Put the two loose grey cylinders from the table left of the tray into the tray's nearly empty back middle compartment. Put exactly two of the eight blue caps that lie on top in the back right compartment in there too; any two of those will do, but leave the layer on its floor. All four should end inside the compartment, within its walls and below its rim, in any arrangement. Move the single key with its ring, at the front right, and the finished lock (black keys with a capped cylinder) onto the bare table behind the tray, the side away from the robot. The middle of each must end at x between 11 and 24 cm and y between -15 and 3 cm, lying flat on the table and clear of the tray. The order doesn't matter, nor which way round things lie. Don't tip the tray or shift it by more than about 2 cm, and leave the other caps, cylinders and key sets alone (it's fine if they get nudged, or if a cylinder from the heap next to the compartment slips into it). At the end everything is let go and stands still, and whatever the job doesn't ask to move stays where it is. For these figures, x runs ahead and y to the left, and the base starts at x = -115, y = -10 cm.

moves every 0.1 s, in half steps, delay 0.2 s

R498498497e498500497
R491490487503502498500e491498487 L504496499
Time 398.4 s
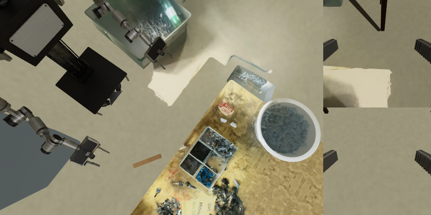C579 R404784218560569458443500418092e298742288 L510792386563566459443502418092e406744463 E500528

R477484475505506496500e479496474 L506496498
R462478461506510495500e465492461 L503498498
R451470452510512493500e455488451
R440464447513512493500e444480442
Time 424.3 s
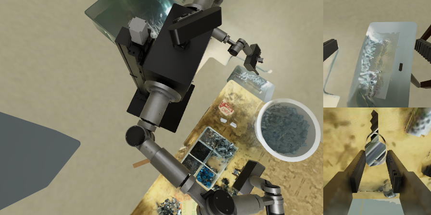C579 R596743206499600500440500420025e532638198 L678792376570566473462502408092e559744430 E460552

hold
hold
hold
hold
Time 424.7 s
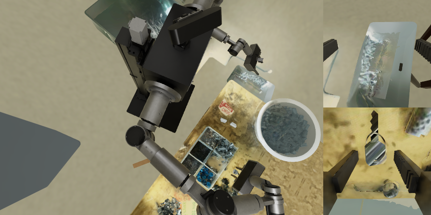C579 R596743206499600500440500420043e532637198 L678792376570566473462502408092e559744430 E460552

R500474500
R500448500
R489422495
R476406490
R441428480500496500500
R409460471500492500500
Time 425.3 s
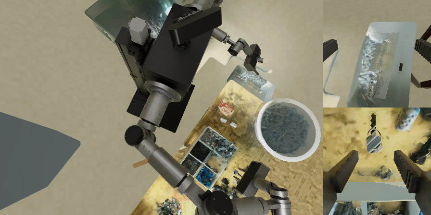C579 R594731206499600500440499420043e528632198 L678792376570566473462502408092e559744430 E460552

R395484464500490500500
R393498463501490498500
R391504464501492498500
R392502465500492500500
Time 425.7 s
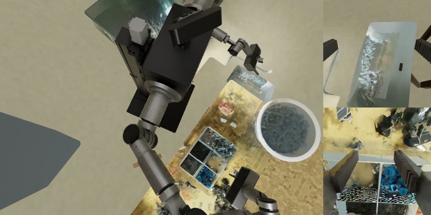C579 R575723200499600500445500416043e511623191 L678792376570566473462502408092e559744430 E460552

R400502467500492500500
R409502468500492500500
R419502474500494500500
R431502477499494497500
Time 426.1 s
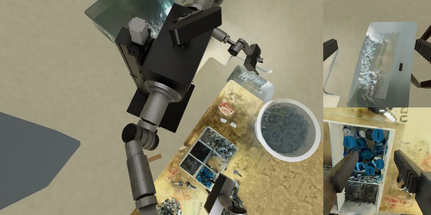C579 R553724193499600500451500413043e490622184 L678792376570566473462502408092e559744430 E460552

R446502483
R456502485500498500500
R477500493
R494500499
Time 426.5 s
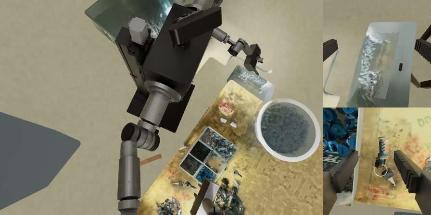C579 R540725188500600500454500411043e475624181 L678792376570566472462502408092e560744430 E460552

hold
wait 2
R502522496500492500500
R503544495501484498500
R500548496502488501500
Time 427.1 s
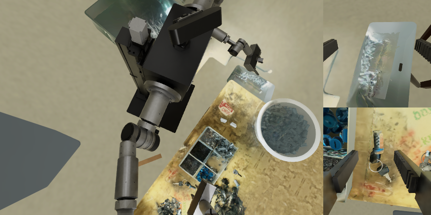C579 R537726188500600500455500411043e472625181 L678792376570566472462502408092e560744430 E460552

R499544497502494501500
R501542498
R500542500
R499538502
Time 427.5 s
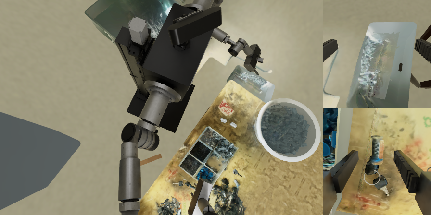C579 R538735187500600501462501408043e475628179 L678792376570566472462502408092e560744430 E460552

R497534501
R498518499
R500504500
hold
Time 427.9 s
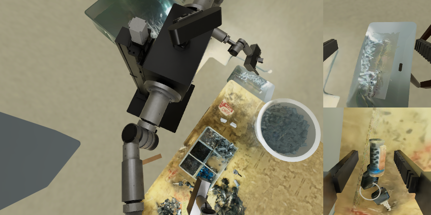C579 R538742187500600501462501408043e477630178 L678792376570566472462502408092e560744430 E460552

hold
hold
R500500500500500500460
R500500500500500500460
R500500500500500500467
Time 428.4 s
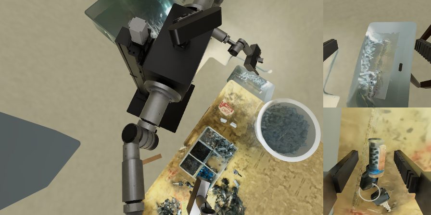C579 R537742187500600501462501408038e477630178 L678792376570566472462502408092e560744430 E460552

R500500500500500500475
R500500500500500500476
R500500500500500500476
R500472500
R500444500
R509414504
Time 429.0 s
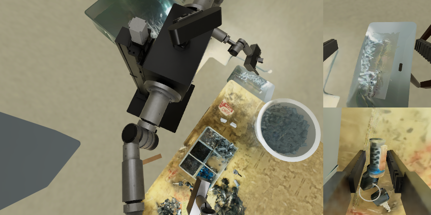C579 R537741187500600501462500408025e477629179 L678792376570566472462502408092e560744430 E460552

R514394507
R539424517499526497490
R560462527499554497490
R574488536500562500490
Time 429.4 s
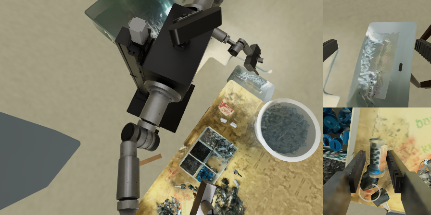C579 R540724188500600501458501409025e475624182 L678792375570566472461502408092e560744430 E460552

R583498540501562498490
R585502541501562498490
R585502541501562498490
R585502541501562498490
